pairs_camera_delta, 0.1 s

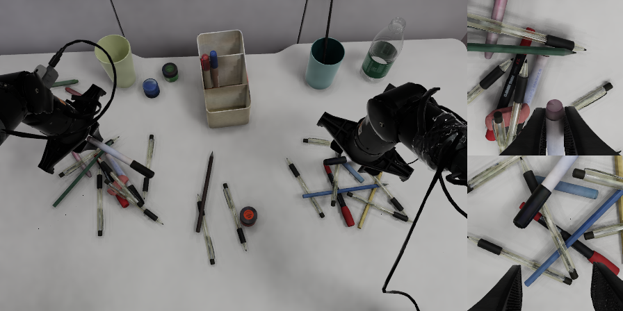R 208 5 765, -1 28 96, 81 57 -16, 40. L -258 -28 800, 16 25 95, 51 -85 14, 11. Camera 838, 0 -39 -92

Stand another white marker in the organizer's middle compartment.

R: position x=-6 y=-10 z=+18 rotation rx=+0.6 ry=+3.2 rz=+8.0 grip=-15 | L: position x=+5 y=-12 z=-29 rotation rx=+7.5 ry=-1.2 rz=+3.2 grip=-11
